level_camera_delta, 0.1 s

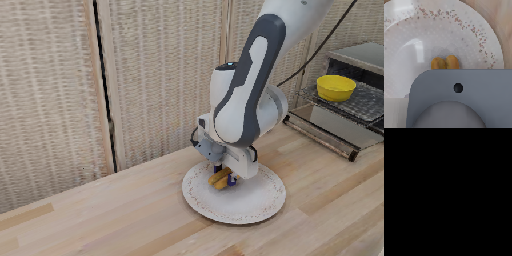R 89 535 686, 1 100 -1, -54 2 84, 48. Camera 566, 0 50 87, 100 -1 0

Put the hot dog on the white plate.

R495507511502501501495
